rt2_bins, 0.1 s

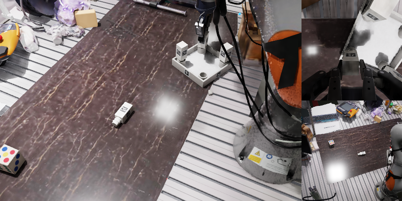R 337 -332 84, 0 0 -100, -1 100 0, 36. Camera 94 541 756, 31 -57 -76, -89 -45 -3

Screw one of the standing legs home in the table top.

0 128 128 128 128 128 140 69
